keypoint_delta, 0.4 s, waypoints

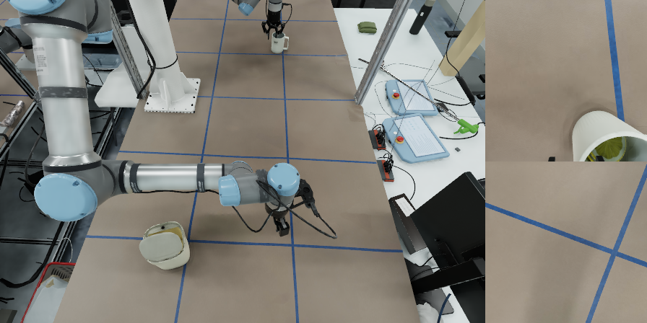R 95 847 344, 1 100 8, 31 8 -95, 88. L 171 938 1555, 0 100 0, 99 0 -17, 42. Camera 1020, -1 83 56, 100 1 0

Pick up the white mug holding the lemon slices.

L500502500459500507541500493
